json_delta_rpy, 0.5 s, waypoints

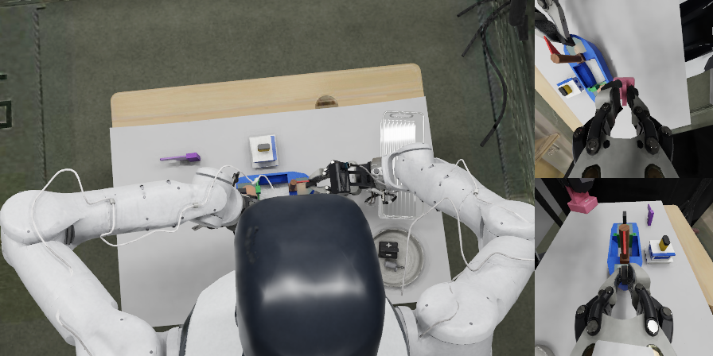R 321 -95 99, -1 94 -34, 100 1 -1, 11. L 237 39 168, -13 -35 -93, -94 35 0, 8. Camera 93 29 1625, 16 -1 -99, -9 -100 0

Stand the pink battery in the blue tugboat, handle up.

{"right": {"rotation": {"roll": 0.0, "pitch": -0.1, "yaw": 0.0}, "grip": 0.00}, "left": {"position": {"x": 43.8, "y": -39.3, "z": -1.0}, "rotation": {"roll": -2.8, "pitch": 0.5, "yaw": 12.1}, "grip": 0.00}}
